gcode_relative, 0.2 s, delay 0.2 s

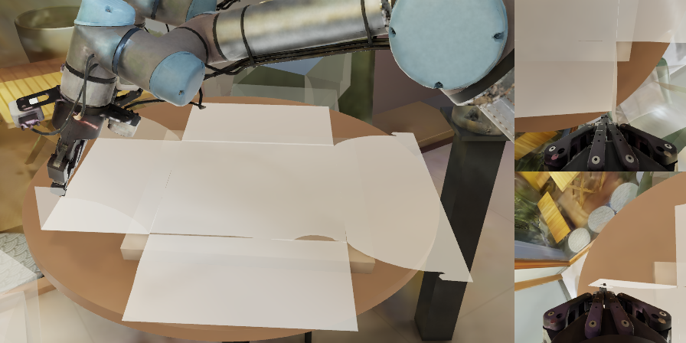R 868 -156 95, 31 -8 -95, -95 6 -31, 0. L 888 124 95, 37 5 -93, 6 99 8, 0. Camera 589 906 604, -3 -85 -52, -100 3 1

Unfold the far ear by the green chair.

T1 G91 G1 X1.3 Y-7.7 Z-1.4 A-0.2 B0.2 C0.0 S0.1
T2 G91 G1 X2.9 Y11.4 Z-0.4 A0.0 B0.0 C0.0 S0.2
